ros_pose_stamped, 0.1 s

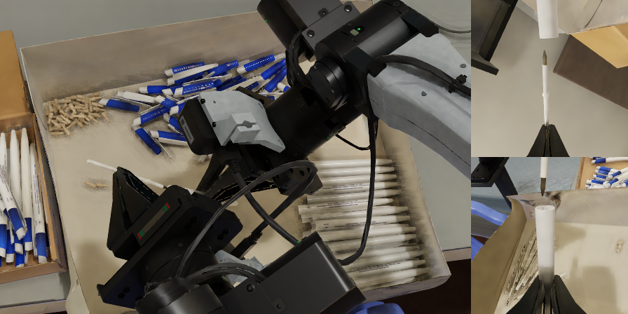R 304 -41 148, -29 80 -53, 96 23 -18, 8. L 299 24 247, 88 29 -39, -45 78 -44, 1. Camera 122 -28 856, 29 -6 -96, -20 -98 0
right_pose: {position: {x: 0.3038, y: -0.0414, z: 0.1480}, orientation: {x: -0.576, y: -0.659, z: -0.234, w: 0.424}}
right_gripper: {position: 0.0080}
left_pose: {position: {x: 0.2994, y: 0.0238, z: 0.2472}, orientation: {x: -0.331, y: 0.764, z: -0.050, w: 0.552}}
left_gripper: {position: 0.0013}

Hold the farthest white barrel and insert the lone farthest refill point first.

right_pose: {position: {x: 0.3037, y: -0.0415, z: 0.1482}, orientation: {x: -0.575, y: -0.660, z: -0.234, w: 0.424}}
right_gripper: {position: 0.0000}
left_pose: {position: {x: 0.2992, y: 0.0230, z: 0.2438}, orientation: {x: -0.326, y: 0.764, z: -0.044, w: 0.555}}
left_gripper: {position: 0.0000}
